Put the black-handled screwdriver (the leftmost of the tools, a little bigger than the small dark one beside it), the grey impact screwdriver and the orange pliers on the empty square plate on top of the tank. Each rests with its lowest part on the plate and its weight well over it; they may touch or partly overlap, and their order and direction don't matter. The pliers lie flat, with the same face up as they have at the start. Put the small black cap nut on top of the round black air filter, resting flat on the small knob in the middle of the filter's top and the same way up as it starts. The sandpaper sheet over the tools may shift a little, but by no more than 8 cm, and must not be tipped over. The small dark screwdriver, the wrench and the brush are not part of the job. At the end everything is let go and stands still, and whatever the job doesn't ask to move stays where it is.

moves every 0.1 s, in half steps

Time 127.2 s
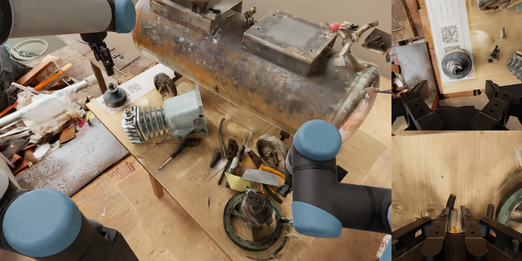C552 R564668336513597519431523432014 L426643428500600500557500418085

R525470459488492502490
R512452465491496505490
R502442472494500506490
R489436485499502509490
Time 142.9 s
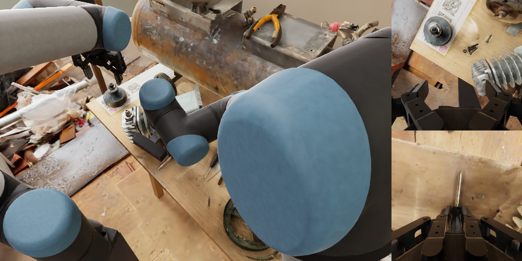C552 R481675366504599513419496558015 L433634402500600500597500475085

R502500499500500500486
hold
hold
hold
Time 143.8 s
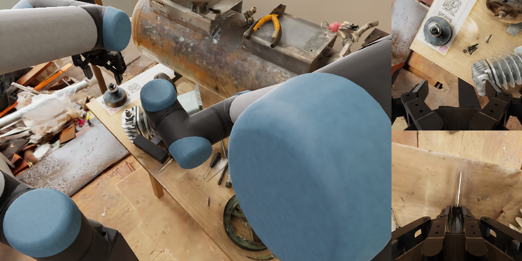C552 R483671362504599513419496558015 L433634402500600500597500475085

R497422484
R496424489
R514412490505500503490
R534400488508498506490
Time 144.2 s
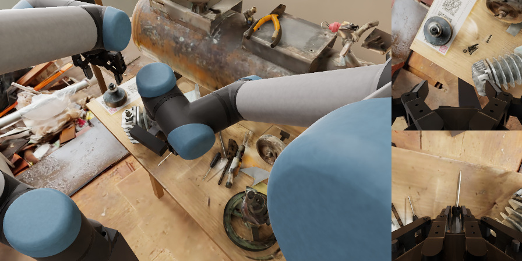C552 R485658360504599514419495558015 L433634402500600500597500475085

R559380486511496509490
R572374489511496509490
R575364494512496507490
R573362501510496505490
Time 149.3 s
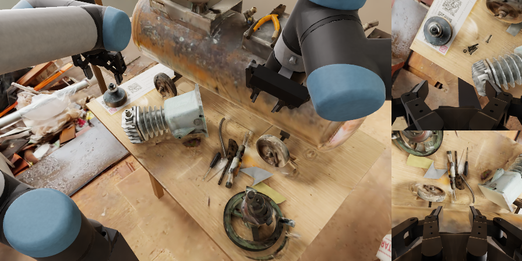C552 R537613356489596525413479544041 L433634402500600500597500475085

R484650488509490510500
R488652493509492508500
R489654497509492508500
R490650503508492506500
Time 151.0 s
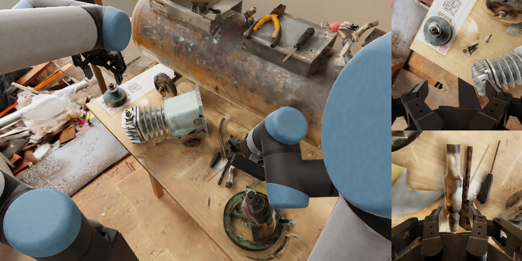C552 R530672361481592534411469534041 L433634402500600500597500475085

R497516509
R500506506
R501500504
R501500504
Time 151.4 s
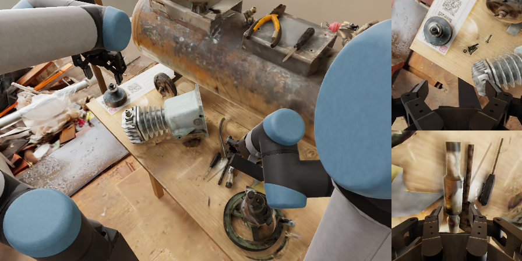C552 R530674362481592534411469534041 L433634402500600500597500475085

R499500504502500499472
R499500504502500499472
R501500502502500499474
R500500500500500500488
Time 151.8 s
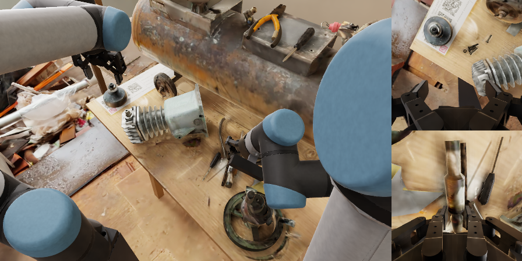C552 R530673362481592535411469534025 L433634402500600500597500475085

R500500500500500500487
R500500500500500500487
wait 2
R500482500
R500464500
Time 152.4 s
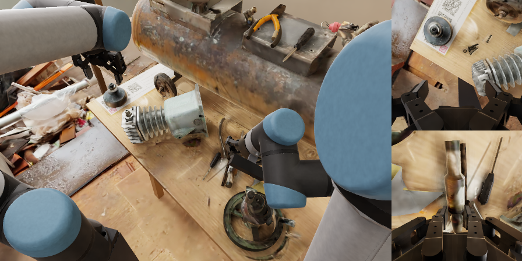C552 R530672362481592534411469534025 L433634402500600500597500475085

R501432502
R501414502
R494410494
R487418485500498500490
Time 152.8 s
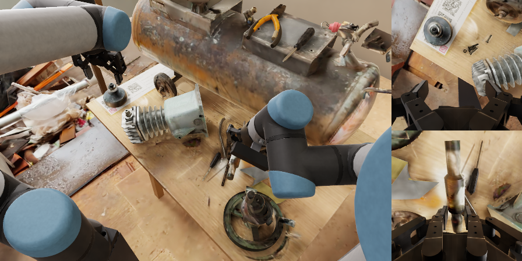C552 R529659361481592534411469534025 L433634402500600500597500475085

R467414460500494500490
R455400443499490498490
R449382434501490498490
R455372443503490497490
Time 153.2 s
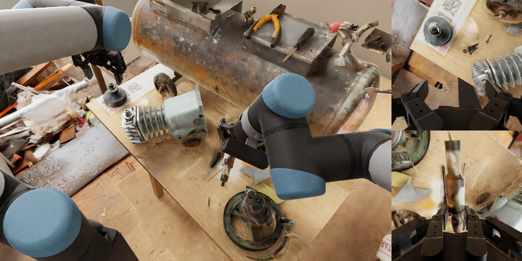C552 R522641350480593532409471530025 L433634402500600500597500475085

R472358465506492498490
R486350481506492498490
R505346509506496498490
R513348523508498498490
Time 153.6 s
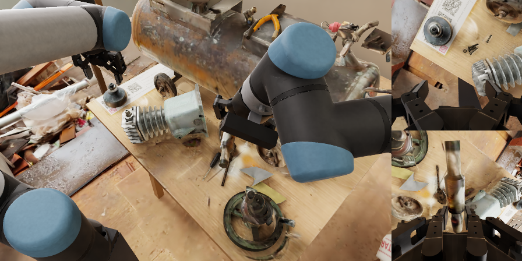C552 R520616348480592533408471526025 L433634402500600500597500475085

R529356546508500498490
R535362558508500498490
R546376576
R549386585504502501490
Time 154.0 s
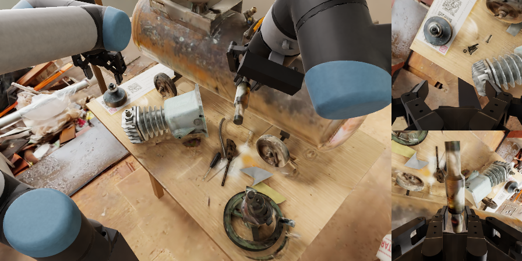C552 R527592359482591536407472525025 L433634402500600500597500475085

R560404599502504501490
R564416608
R571438616499506502490
R574452620499508502490
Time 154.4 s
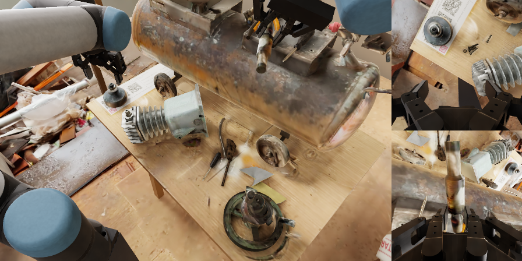C552 R538579378482591537408471527025 L433634402500600500597500475085

R581476622497510503490
R587488620497508503490
R586510612495508506490
R582520603495508506490
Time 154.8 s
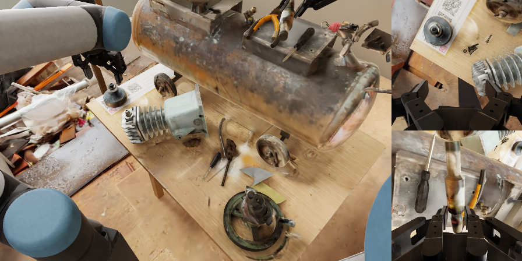C552 R554578399482592535411469533025 L433634402500600500597500475085

R560532574497506503490
R540534548
R517522520
R507510508
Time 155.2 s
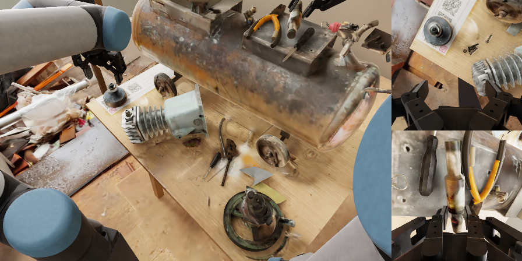C552 R560584407482592534412469535025 L433634402500600500597500475085

hold
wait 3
R501506502
R501516502
R501522502
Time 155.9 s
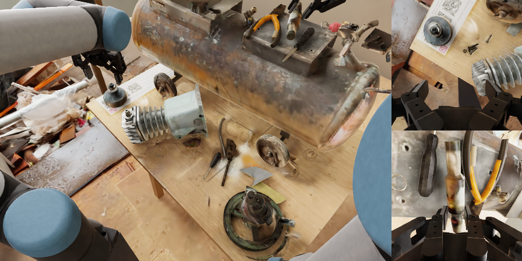C552 R560585407482592535412469535025 L433634402500600500597500475085

R500522500
R500514500
R500508500
hold
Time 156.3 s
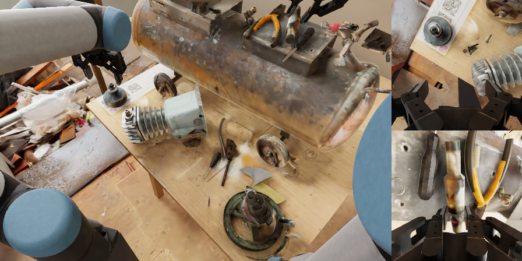C552 R560587407482592535412469535025 L433634402500600500597500475085

hold
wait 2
R500500500500502500516
R500500500500502500516
R505480490500500500516
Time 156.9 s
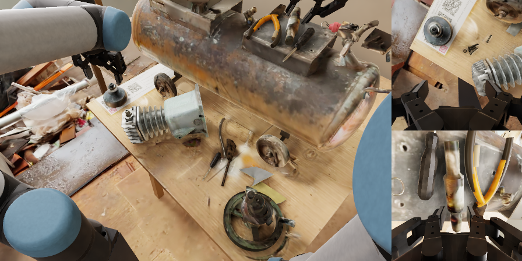C552 R560587407482592535412469536038 L433634402500600500597500475085

R509458483500500500507
R500442473499504502500
R489440472497510503500
R451446454490530507500
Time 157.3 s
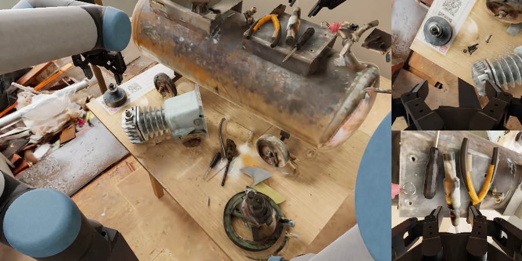C552 R560579403482592534414468540041 L433634402500600500597500475085

R421450439484548509500
R400474413481564512500
R406494399481568514500
R424530381482574516464
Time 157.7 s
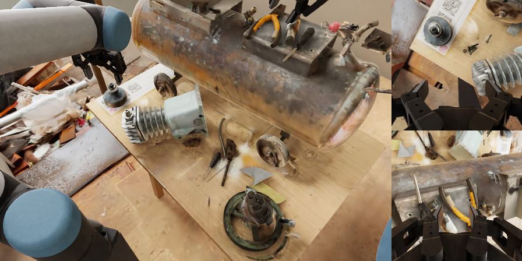C552 R544576388486595529439469573040 L433634402500600500597500475085

R439550374482576516464
R461576374481574514466
R475584378483572513481
R496598384485570513500
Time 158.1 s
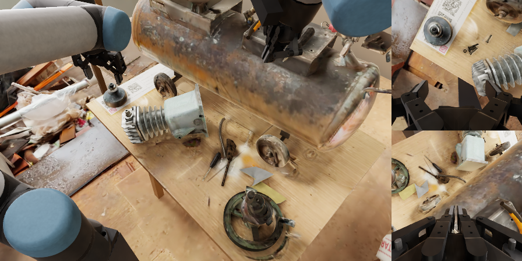C552 R537590365489597523482475595005 L433634402500600500597500475085

R506604389487568512500
R522612399488566510500
R530614405488566510500
R540618412488566510495
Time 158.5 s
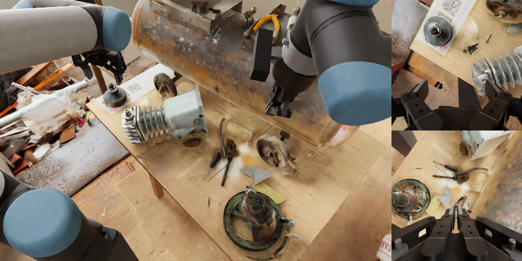C552 R540610347492598519524483596005 L433634402500600500597500475085

R546620417488564510514
R552624425488562508500
R556624431490560507500
R560624438490560507491
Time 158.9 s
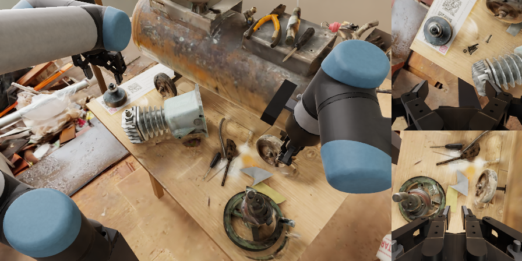C552 R550633334493599515559492580018 L433634402500600500597500475085

R563624441490560507486
R562622450490556507487
R557620455491550505500
R541600469495536504500
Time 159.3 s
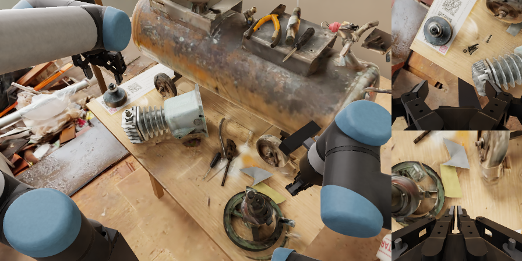C552 R560655325493599512583499556005 L433634402500600500597500475085

R526578482496522501500
R510540493498510501495
R503518497498504501514
hold
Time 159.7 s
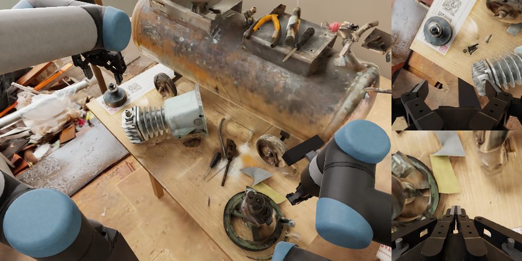C552 R563662323494599511586500550008 L433634402500600500597500475085

hold
R501500498500500500491
R501500498500500500486
R500500500500500500487
